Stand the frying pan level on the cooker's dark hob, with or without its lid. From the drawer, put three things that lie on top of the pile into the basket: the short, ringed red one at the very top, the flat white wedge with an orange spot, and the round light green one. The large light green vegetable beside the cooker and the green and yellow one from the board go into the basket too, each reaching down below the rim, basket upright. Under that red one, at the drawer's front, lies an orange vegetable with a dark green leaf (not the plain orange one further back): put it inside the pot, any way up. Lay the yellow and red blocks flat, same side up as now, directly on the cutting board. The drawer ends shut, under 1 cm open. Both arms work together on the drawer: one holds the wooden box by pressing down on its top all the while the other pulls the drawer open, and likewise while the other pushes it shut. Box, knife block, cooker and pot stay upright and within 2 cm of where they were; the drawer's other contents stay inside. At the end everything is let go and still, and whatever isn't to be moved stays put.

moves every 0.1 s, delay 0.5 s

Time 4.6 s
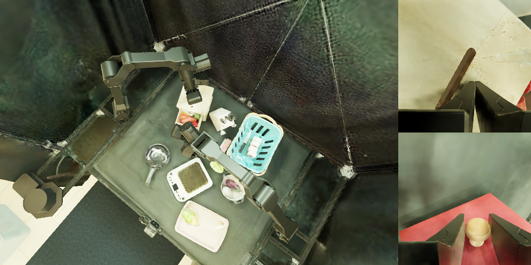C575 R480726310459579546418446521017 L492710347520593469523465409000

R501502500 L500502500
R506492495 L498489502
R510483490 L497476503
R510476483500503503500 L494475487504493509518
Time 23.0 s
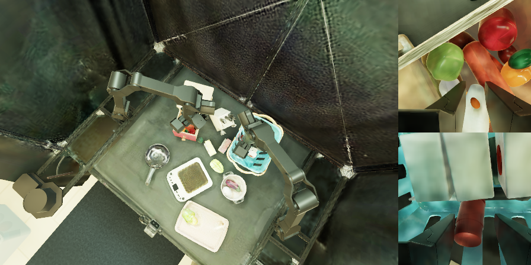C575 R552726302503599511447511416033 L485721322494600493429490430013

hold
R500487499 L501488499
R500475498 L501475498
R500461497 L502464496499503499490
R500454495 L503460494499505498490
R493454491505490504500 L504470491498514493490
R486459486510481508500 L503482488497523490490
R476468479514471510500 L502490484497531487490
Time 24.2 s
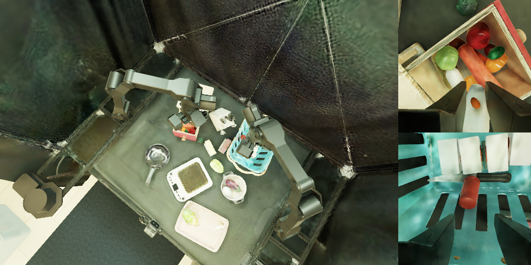C575 R551706300498599515453513413033 L486706319498600491420493440013

R460482465520464508500 L505494470502542478490
R460481464522464508500 L505494469503542477490
R461481464523465507500 L505494468504541476490
R463482466523467507500 L505494467505540475490
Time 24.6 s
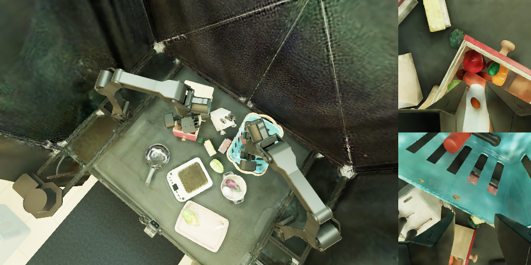C575 R538696289473591530494530405033 L487702311515598484402512486013

R465484468522470507500 L505495467506540475490
R475488477516478506500 L505495466507539473490
R484492485510486504500 L505495466507538472490
R494497493504494501500 L504495466508536470490
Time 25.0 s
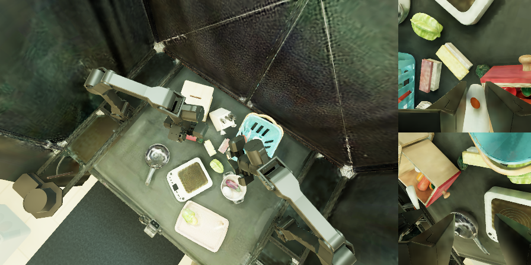C575 R523688275446577534534557425033 L489700299531591472419540542013

R498499497 L504495466508535469490
L504495467509533469490
L505495468509530469490
L503497476506521477490
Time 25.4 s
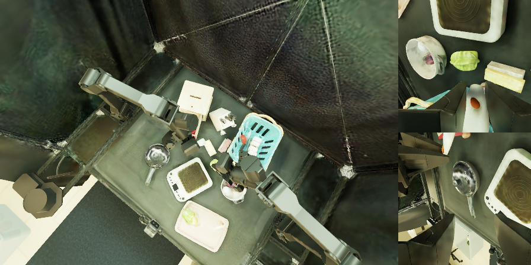C575 R511683264427563528550576458033 L491698285543580459471555578013

L502498485504514485490
L501499494502506494490
L500499498
hold
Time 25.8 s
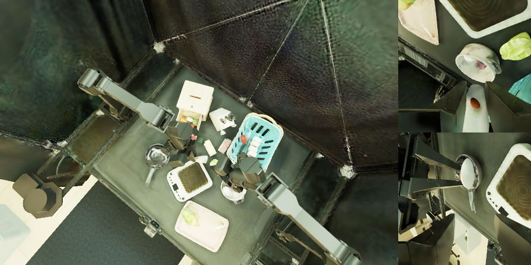C575 R510682263426562526550577461033 L493696272550566444534545583012

hold
hold
hold
hold
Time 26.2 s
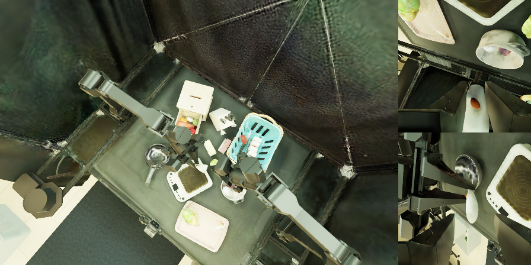C575 R510682263426562526550577461033 L494696267551560438555532577012

hold
R492505501502500501500
R485511503504500501500
R481514505503500500500
R482514506
R485511506
R488510505
R493505503500500500466
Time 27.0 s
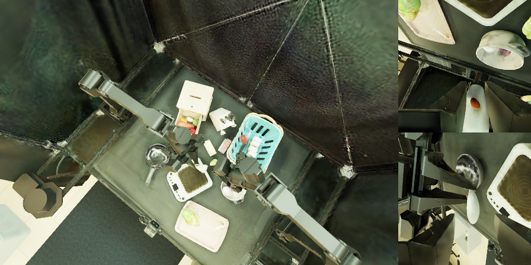C575 R507684263425560528550579464033 L494696267551560438555532577012

R497502501500500500466
R500499500500501501480
R501500500500501500490
R501501500500500500490
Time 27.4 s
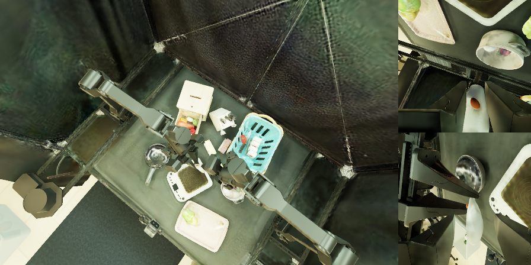C575 R502689265426561528551579465033 L494696267551560438555532577012

R501500500500500500490
R500501500
hold
hold
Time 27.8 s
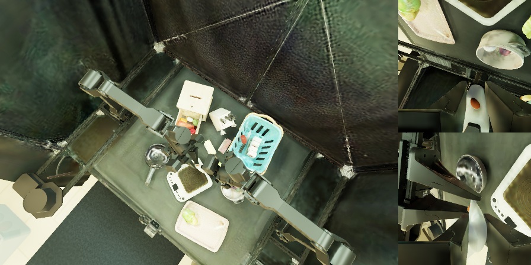C575 R500689265425560529550579465010 L494696267551560438555532577012

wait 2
L500501501500500500526
L500500500500500499526
L500500500500500500523
hold
R511492497499500500490 L494492508
R521485493498501499490 L487485517
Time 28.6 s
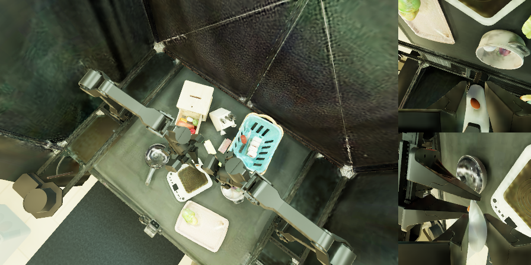C575 R500689265425560529550579465010 L494696267551560438555532577014

R531487499486511495490 L483487526499491514500
R536493507475520490490 L483493530497482527500
R541500517469528489490 L486503532496474534506
R542506522470530489490 L490511532498471535506
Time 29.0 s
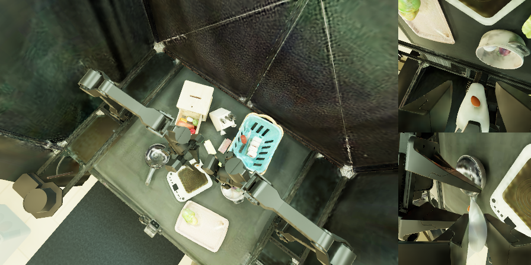C575 R501689265426560529550579464010 L494695267551560438555532577036

R543514526470532490490 L492516534499469534507
R543517528471533490490 L492519536499467533500
R542523531472535490490 L493520536500465532508
R541527532473535490490 L492521536501464531505
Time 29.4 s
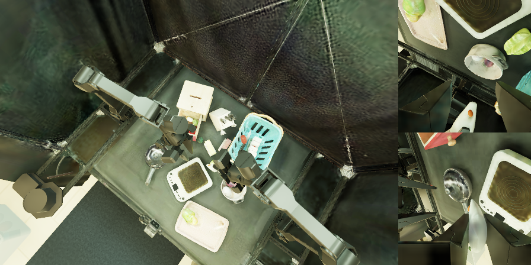C575 R513685266437573526548563439010 L487691277546570445533545583037

R538534532474534491490 L492521537502463530506
R535536532475533492490 L493521537502463529500
R524528523482523494490 L493520535503463527500
R516519515488515495490 L493520534504464525500
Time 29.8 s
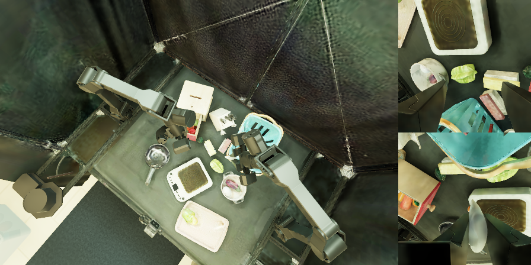C575 R530690277460590516518525405010 L484697291530587460472548583046

R505508506495506498490 L495514525504474518500
R501503503498502499490 L497509516503483512500
L499503507501493505500
L500501502
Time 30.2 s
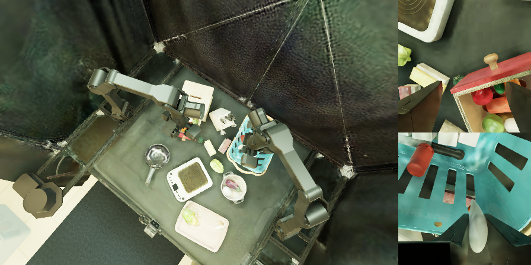C575 R545703290477597498474491404010 L481705306509596473420523555052

L500500501
hold
hold
hold
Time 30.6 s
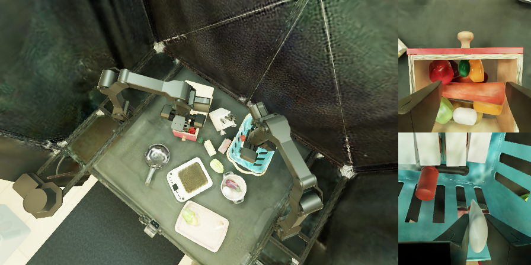C575 R547706293480598492464485408010 L479710315494597479403500525052

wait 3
R499511500 L499511498500500500487
R497522499 L499522497500500500487
R496532499 L499524497
R496533500 L499521497500501500507
R497528500 L499518496
R497522500 L499517495
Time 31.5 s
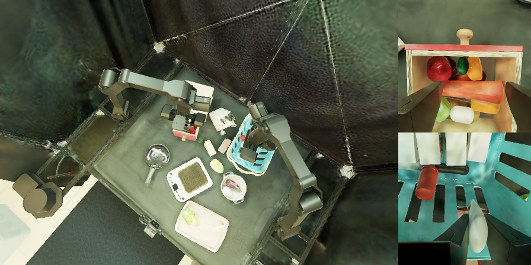C575 R547706293480598492465485408010 L479711315494597478403500525048

R499512500500501501514 L500515496
R500504500500501501512 L500514497
R500500500500500500511 L500508498
L500502499
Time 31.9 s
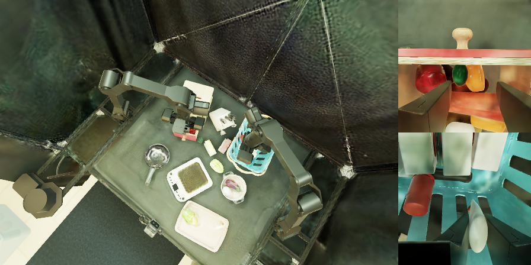C575 R546718292480598492465485407010 L478719314494597478403500526038

L500500500500500500480
L500500500500500500480
L500500500500500500489
L500500500500499500491
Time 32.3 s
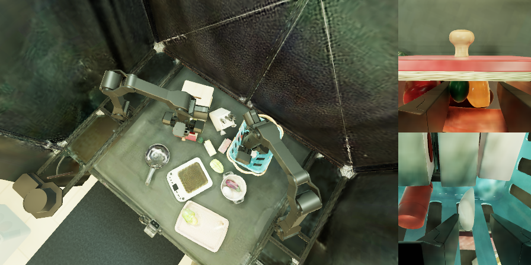C575 R546722292480598492464485408019 L478725312494597478404500526038

L500500500500500500491
L500500500500500500491
hold
hold
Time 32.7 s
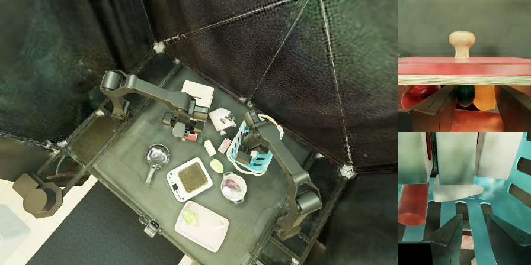C575 R545722292480598492465485408021 L478725312494597478404500526028

R502487500 L500492500
R503475500 L500484500
R503460500503499501500 L500478500
R504452500505498501500 L500477501
R498461497518491503500 L501470503
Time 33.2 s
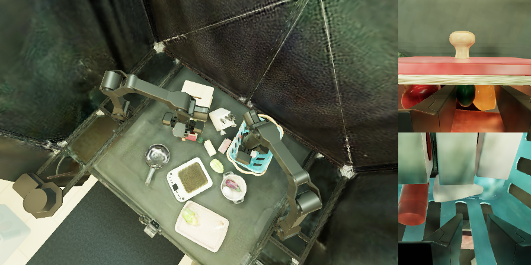C575 R545722292480598492465485408021 L478725312494597478403500526028

R492475493529484504500 L501463504
R484484489534480504508 L504465499498492493490
R482482486534480504508 L506471495497484486490
R480482483534481504510 L511479485492477480490
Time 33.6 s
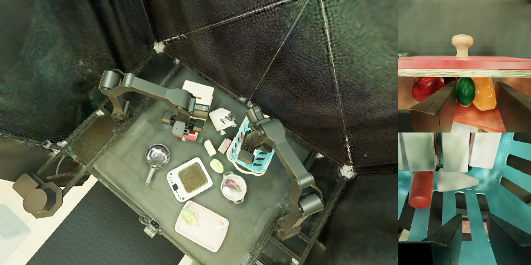C575 R546708293479598495466488407021 L478718312494597478403499526028

R478483482534481504505 L514482479488475477490
R475484480534482505511 L516484473482476478490
R474484478534482506507 L518483470479477479490
R472485477534483507511 L518484467475480481490
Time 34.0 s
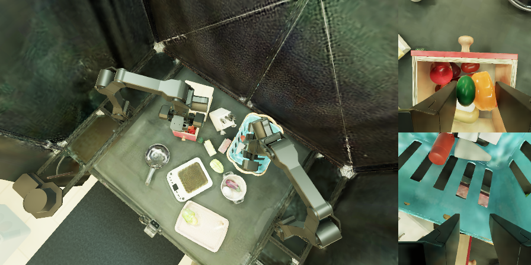C575 R542701289471592525486521403027 L479706313501597477402505520027

R471486478534484507506 L517484466472482482490
R470488478534485508507 L516484467469485484490
R469489477533486509500 L516484468467487486490
R468491478531488511500 L516484468464490488490
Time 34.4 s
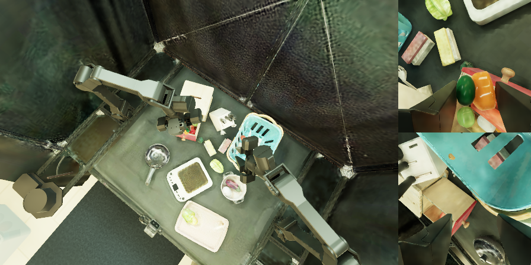C575 R533695281453570554507563423041 L485698304538586467408535483027

R468491481530490512500 L516485469463493489490
R476495487522493509500 L514487470464496491490
R484497492514496506500 L513488472465498493490
R492498497506499503500 L509490480475500495490
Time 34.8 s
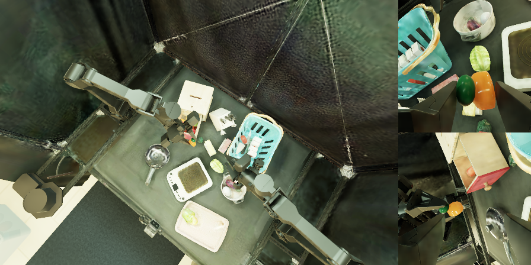C575 R520689271431530566510594468051 L493691289569552450428540443027

R498500498 L505494487484501497490
L503497495493501498490
hold
hold
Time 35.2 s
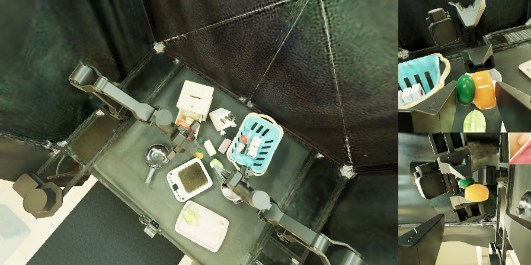C575 R511687266422501563500600499051 L499686278577518439437518425027

hold
hold
hold
hold
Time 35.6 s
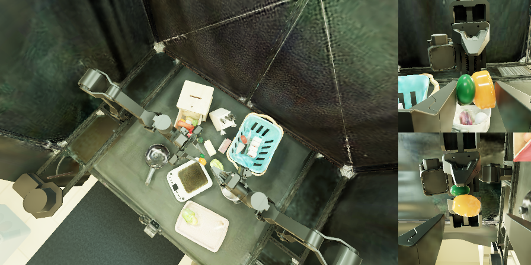C575 R509687265422498562498600501051 L501684273578502437437505423027

hold
R489497505496499504500
R480496511492499507500
R476495515493500507500
R477497516496500504500
R480498515
R484498513
R491500507500500500470
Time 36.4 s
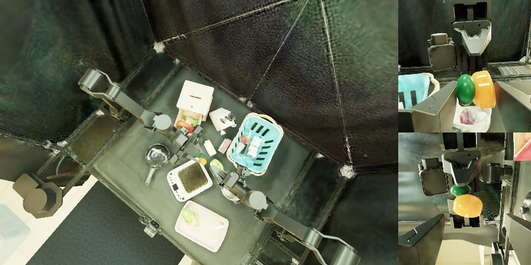C575 R507687266422498562496600498051 L501684273578503437437505423027

R497499502500500501470
R499500500500500500483
R499501500500500500495
R500500500500500500495
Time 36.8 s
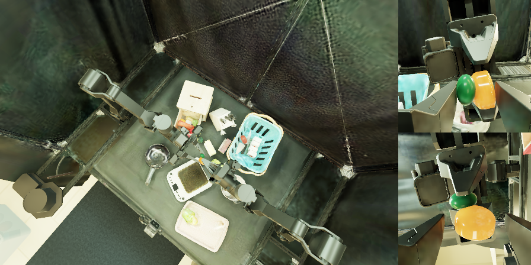C575 R498686273422497563491599493051 L501684273578503437437505423027

R500500500500499500494
R499501500500499500504
hold
hold
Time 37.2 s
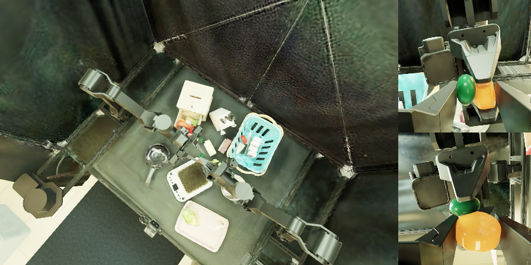C575 R497686273422497563490599493028 L501684273578503437437505423027

hold
L500499500500500500524
L500499500500500500524
L500499500500500500517
hold
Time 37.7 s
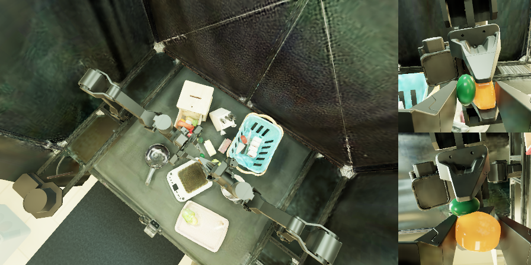C575 R497686274422496563490599493028 L501684273578503437437505423027

R510501492499500499500 L491501507
R519502485 L482500515
R525508479498500486500 L477505524504496509500
R527511477496500473500 L476509530508493518500
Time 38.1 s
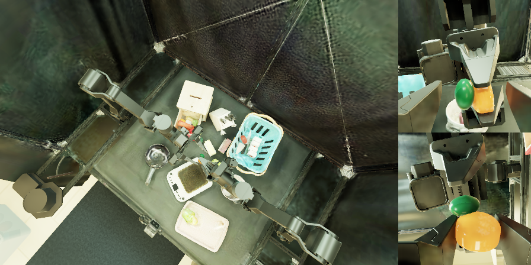C575 R497686274422497562490599493028 L501684273577503437437505423050

R526516477495498465500 L484515533512488525500
R525519478495497464500 L491519532513486528500
R524519479495494464500 L495519533514485527505
R524520478495492464500 L496521535515485527505
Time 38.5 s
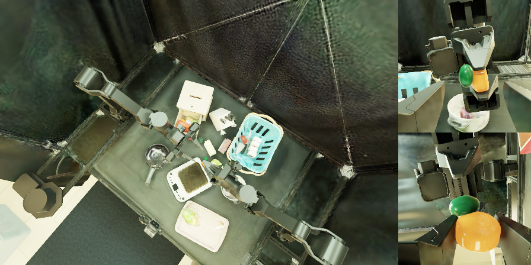C575 R502686270422499562493599492028 L496683277578504437437505422049

R524521479495490465500 L497523536516486526500
R523522478494488466500 L497523537517486526500
R524523479493487466500 L497526537518486526500
R524523478492486466500 L497526537518486525500
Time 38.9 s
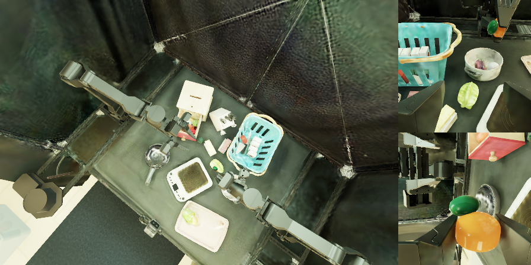C575 R512693261428539558539591486028 L490690289579540454450499413050

R525522478491485467500 L497525535518487524500
R525521478491483468500 L497523533517488523500
R523520480490483470500 L497516524512492516500
R522519481490483472500 L498511515508495510500
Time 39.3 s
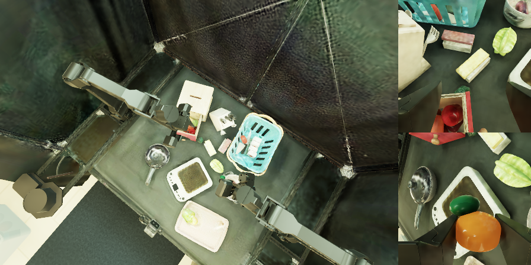C575 R522701252448574544579561490028 L489699304564574482468505406053

R516513486492487480500 L499505506504498505500
R511508491495492487500 L500502501
R504503496498496495500
R502501499
